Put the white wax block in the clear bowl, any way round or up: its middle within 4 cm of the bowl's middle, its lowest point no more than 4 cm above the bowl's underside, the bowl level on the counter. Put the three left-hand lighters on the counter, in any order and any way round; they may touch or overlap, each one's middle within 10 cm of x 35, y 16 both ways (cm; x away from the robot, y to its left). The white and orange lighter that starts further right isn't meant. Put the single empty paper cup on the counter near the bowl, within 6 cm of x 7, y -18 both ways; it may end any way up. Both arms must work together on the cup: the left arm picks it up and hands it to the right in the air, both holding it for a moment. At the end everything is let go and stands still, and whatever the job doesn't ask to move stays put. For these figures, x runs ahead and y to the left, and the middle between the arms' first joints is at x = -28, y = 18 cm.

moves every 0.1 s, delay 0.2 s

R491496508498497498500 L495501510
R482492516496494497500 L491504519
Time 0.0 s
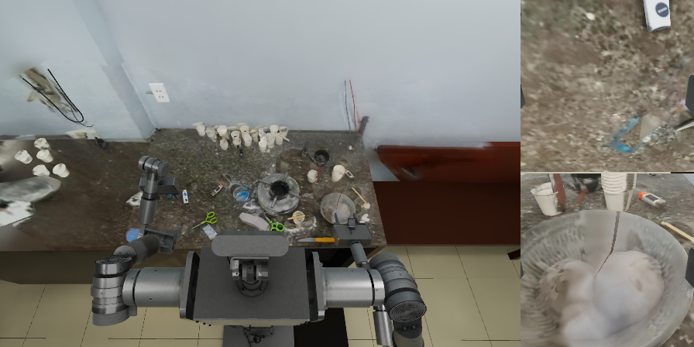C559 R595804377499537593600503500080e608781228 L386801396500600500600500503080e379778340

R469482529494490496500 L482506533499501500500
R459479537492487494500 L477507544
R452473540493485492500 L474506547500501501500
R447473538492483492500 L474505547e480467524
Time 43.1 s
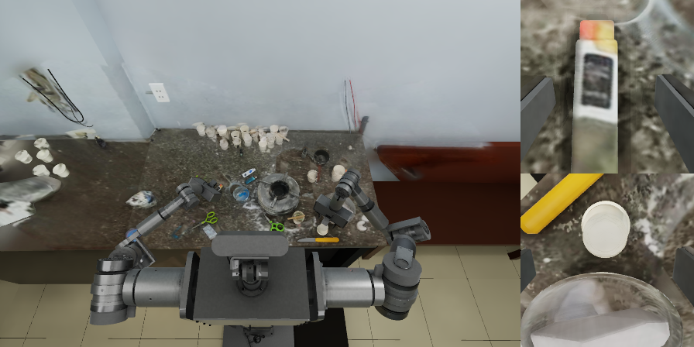C559 R572802366500600499421500561068e632769338 L439827421533584542578500438049e361780331

L500500500500500500460
L499500501500500500470
L500500500500500500481
L500500500500500500481
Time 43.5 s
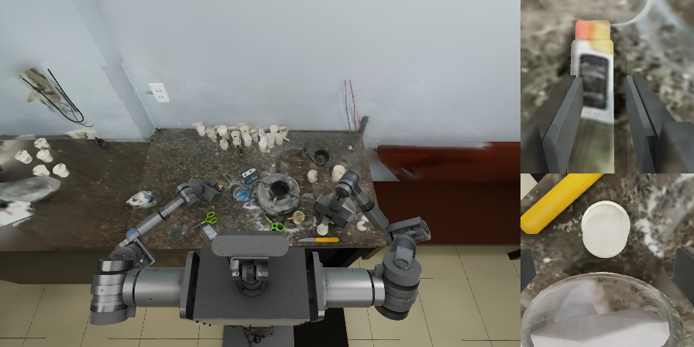C559 R572802366500600499421500561068e632769338 L440827421534584542578500437021e361779331

L500500500500500500481
L501485502
L502471502
L506463507
L509460510
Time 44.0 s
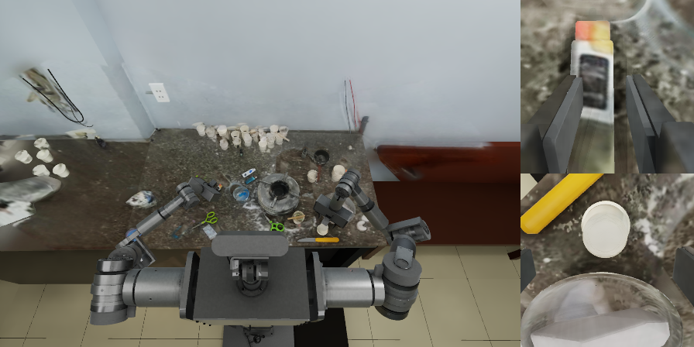C559 R572802366500600499421500561068e632769338 L440822421533585541578500438021e362778333

L506475508
L502491504
hold
hold
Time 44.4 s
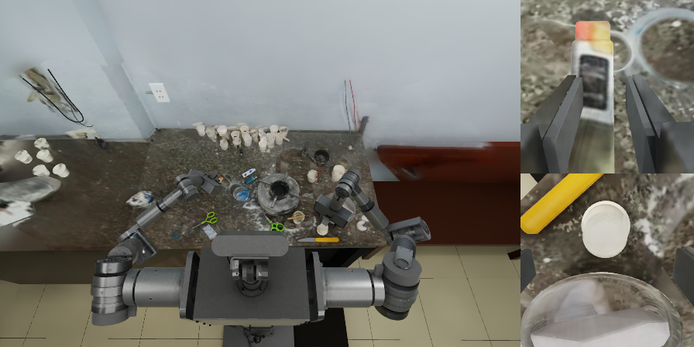C559 R572802366500600499421500561068e632769338 L442811423534584542578500437021e363774339

L509498508500502500490
L517496517500504500490
L530491530501506500490
L540488539501508500490
L545486544501509500490
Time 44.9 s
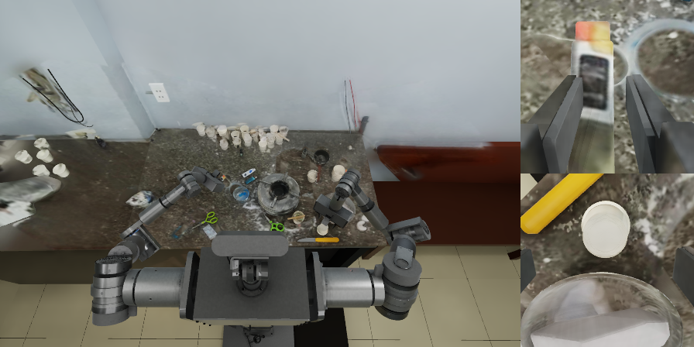C559 R572802366500600499421500561068e632769338 L448811429535585540574500433021e369771345

L545486545501509500490
L546492545500510500490
L545501544500510500490
L537514535500507500490
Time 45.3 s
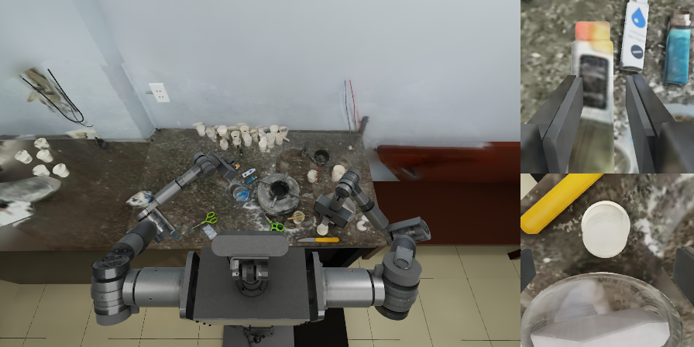C559 R572802366500600499421500561068e632769338 L467809447541585534563501423021e386759359

L528527525500504500490
L518530512
L506531502
L502523499
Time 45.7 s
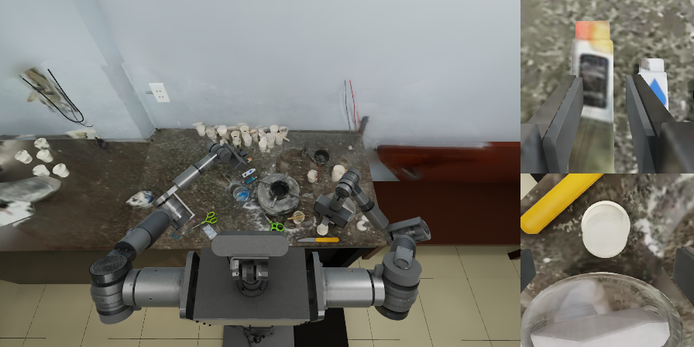C559 R572802366500600499421500561068e632769338 L479819458543585531557501418021e403749366

L500516499
L500511500
L501507500
L501504499
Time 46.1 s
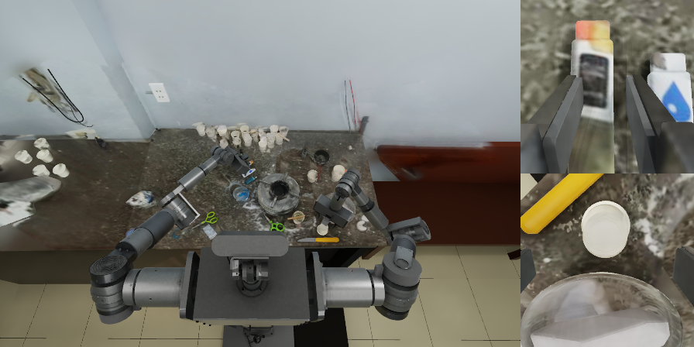C559 R572802366500600499421500561068e632769338 L479826459543585531557501418021e407749366

hold
Le497496503
Le497496503
L498500501
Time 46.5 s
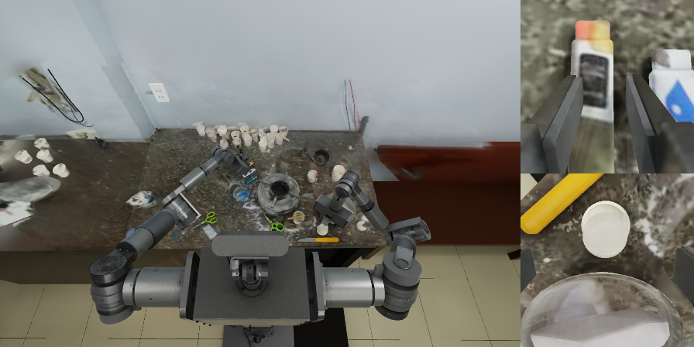C559 R572802366500600499421500561068e632769338 L481827458544584531557500418021e408748366

hold
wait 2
L500500501500500500518
L500499501500500500518
L500490500500500500512
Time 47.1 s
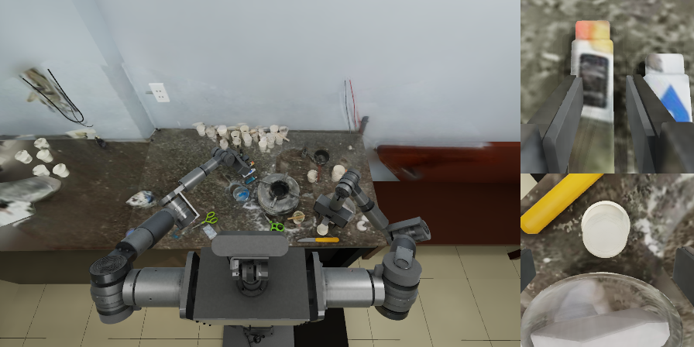C559 R572802366500600499421500561068e632769338 L480827459544584531557501418025e407748366

L500482499
L495470497
L491462495
L484462492
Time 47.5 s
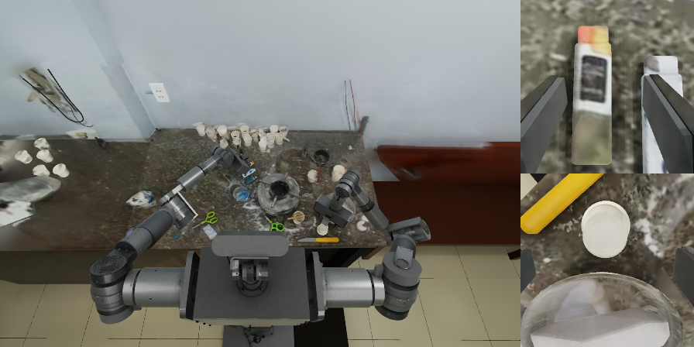C559 R572802366500600499421500561068e632769338 L479820458544585530557500418037e403748366

L480464489
L480474490
L485483492
L491492495
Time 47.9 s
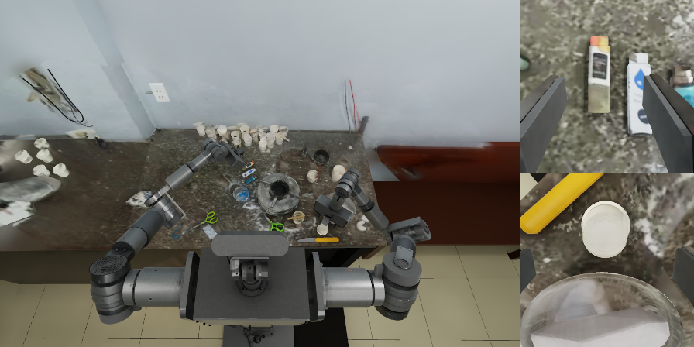C559 R572802366500600499421500561068e632769338 L472805454544584531557501418037e392749366

L497498499
hold
hold
hold
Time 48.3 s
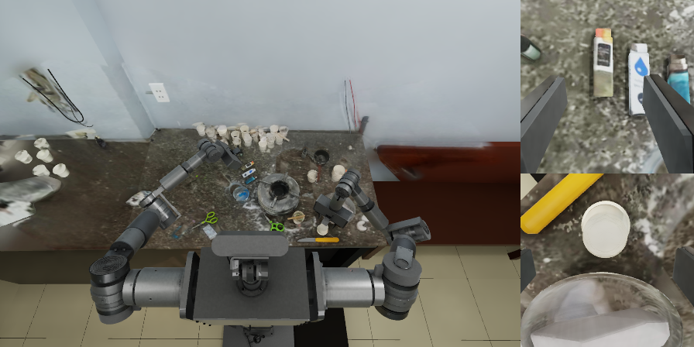C559 R572802366500600499421500561068e632769338 L470803452543585531557501418037e388749366

hold
hold
hold
hold
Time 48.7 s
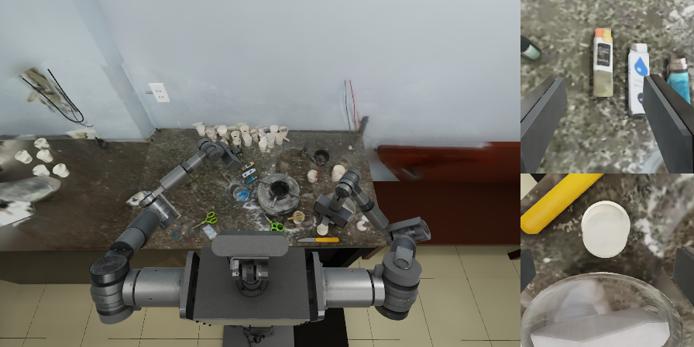C559 R572802366500600499421500561068e632769338 L470803452543585531557501418037e388749366

hold
hold
hold
hold
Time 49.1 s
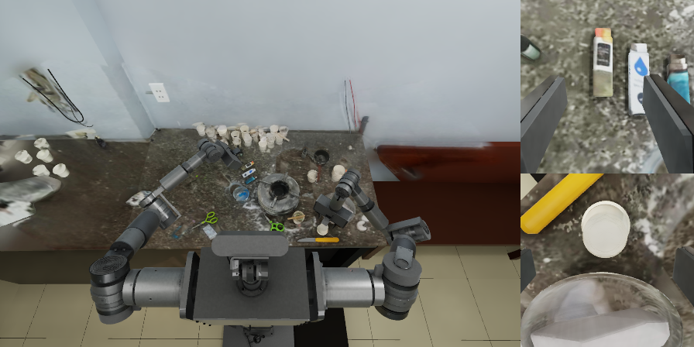C559 R572802366500600499421500561068e632769338 L470803452543585531557501418037e388749366

hold
hold
hold
hold
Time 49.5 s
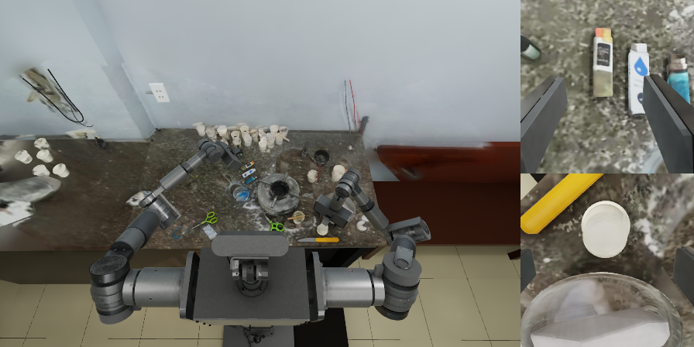C559 R572802366500600499421500561068e632769338 L470803452543585531557501418037e388749366

done
